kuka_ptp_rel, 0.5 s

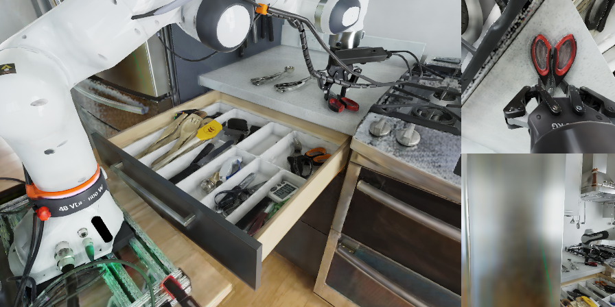R joints -15 61 13 -48 -11 113 -58, 799 -130 13, 6 -1 -100, -78 63 -5, 52. Camera -57 -524 409, 55 60 -58, 72 -69 -2

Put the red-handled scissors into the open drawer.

PTP_REL {A1 -0.75, A2 -7.84, A3 0.50, A4 -6.54, A5 0.60, A6 -1.27, A7 0.60}
GRIP(11.4)
